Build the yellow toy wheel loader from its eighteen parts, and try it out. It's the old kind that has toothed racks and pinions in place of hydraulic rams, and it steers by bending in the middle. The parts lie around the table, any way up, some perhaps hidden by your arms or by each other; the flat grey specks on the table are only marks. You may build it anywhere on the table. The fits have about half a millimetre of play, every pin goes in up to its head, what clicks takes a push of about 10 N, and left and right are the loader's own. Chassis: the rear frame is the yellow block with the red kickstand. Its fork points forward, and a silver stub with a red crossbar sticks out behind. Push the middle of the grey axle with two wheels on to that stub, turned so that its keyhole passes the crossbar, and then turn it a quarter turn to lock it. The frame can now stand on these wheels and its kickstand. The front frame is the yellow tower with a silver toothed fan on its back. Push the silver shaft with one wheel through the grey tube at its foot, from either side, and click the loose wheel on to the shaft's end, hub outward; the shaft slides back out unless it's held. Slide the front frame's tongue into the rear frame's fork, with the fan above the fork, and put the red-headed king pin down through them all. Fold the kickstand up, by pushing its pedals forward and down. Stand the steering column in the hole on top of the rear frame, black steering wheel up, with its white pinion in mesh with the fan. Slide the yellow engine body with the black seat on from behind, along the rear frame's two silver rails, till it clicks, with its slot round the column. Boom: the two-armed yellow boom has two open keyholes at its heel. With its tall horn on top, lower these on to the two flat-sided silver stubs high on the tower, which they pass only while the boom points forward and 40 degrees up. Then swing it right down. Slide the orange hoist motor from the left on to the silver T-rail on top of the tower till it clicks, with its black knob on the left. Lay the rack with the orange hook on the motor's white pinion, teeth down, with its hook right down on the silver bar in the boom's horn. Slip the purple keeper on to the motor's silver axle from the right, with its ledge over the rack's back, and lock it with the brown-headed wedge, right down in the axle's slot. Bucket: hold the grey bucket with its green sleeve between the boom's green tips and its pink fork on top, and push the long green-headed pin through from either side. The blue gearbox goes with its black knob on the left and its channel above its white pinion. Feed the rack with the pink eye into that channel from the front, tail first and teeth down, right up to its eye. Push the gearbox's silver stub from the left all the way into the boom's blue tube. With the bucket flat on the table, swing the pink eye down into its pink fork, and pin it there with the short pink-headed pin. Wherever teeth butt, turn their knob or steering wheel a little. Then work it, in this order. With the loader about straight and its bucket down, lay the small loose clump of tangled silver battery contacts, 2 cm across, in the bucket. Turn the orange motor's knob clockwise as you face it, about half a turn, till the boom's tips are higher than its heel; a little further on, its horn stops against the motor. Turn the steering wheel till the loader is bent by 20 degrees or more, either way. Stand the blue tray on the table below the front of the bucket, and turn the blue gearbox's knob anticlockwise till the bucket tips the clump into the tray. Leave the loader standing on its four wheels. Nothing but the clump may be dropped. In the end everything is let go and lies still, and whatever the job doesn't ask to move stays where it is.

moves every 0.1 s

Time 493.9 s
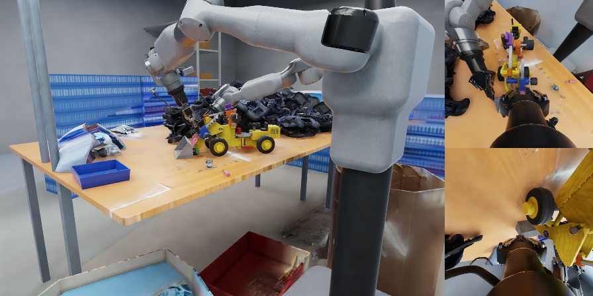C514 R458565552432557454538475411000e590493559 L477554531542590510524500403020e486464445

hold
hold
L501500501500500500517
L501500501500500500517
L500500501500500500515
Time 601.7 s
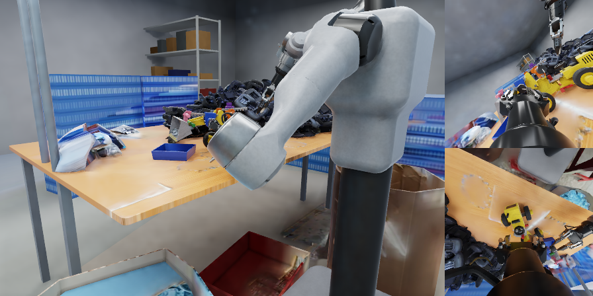C514 R538536552454587518462499407063e652432556 L490541525472485595578554532031e511532365

L500501500507501481490
L501501500507501481490
L501502500507500482490
L502501500507500482490
L502501500507500482490
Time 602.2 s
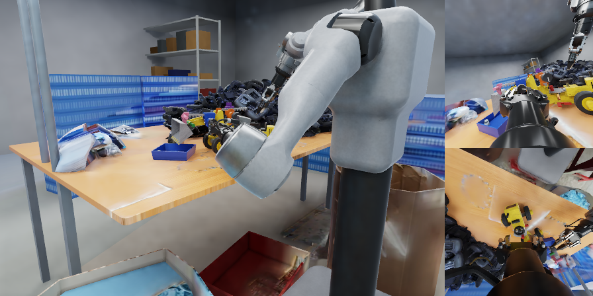C514 R538536552454587518462499407063e652432556 L490541524467483593591521536031e515536366

L502501500507501482490
L502502500507501482490
L502502500507500482490e513512501
L502501500507500482490e514512501
L502502500504500489490
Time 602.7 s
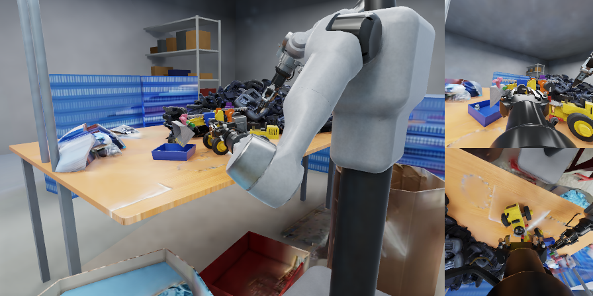C514 R538536552454587518462499407063e652432556 L490541524462483591592488536031e519541366

L502502500501501497490
L502502500
L502502500
L501502499
L501502499
L501502500
L501502500
L501502500
L501502500
L501502500
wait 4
L500501500500500499517
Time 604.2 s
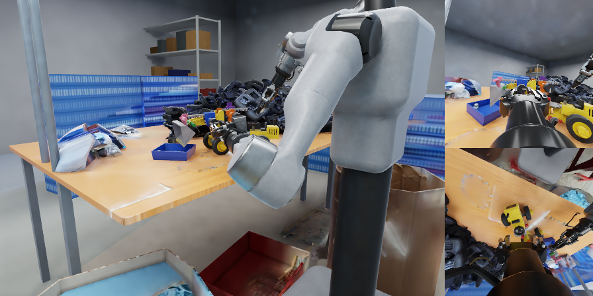C514 R538536552454587518462499407063e652432556 L490541524463483591593487535031e519541366

L500501500500500499517
L501501500500500500515
L501498500500500501505
L501497500
L500497500
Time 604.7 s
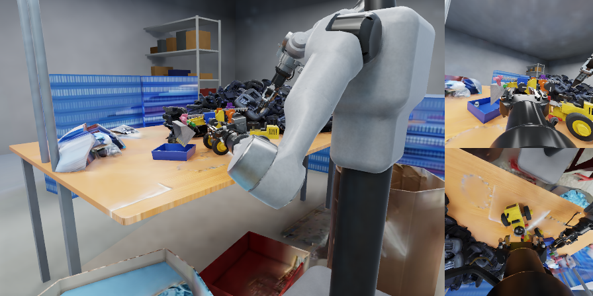C514 R538536552454587518462499407063e652432556 L490542524462484591592486536046e520541366

L501496500
L501496500
L501496500
L500496500
L500496500
L500497500
L500497501
L500497501
L500497500
L500497500
L500497501
L501497501
L500497500
L500497500
L500497501
L500497501
L500497500
L500497500
L500498501
L500498501
L500498500
L500498500
L500498501
L500498501
L500498500
L500498500
L502498497
L503499494
L507501486
L509502479
L510497477
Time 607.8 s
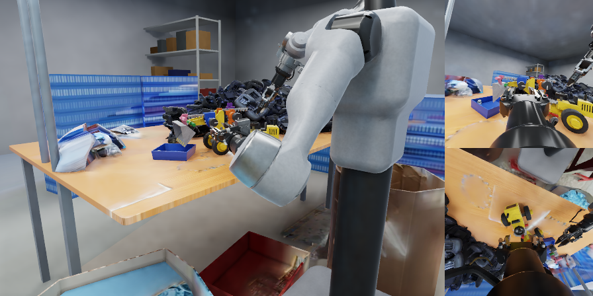C514 R538536552454587518462499407063e652432556 L493543518462484591592486536046e520537361

L509491479
L506490487
L504487491
L503482490
L504478489e501488489
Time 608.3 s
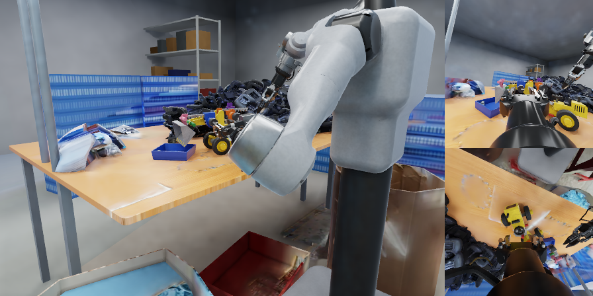C514 R538536552454587518462499407063e652432556 L496538511462484591592487536046e519530355

L505479490e502488489
L503486494
L501493498
L499498500
L499498500
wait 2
R495493504499498501500
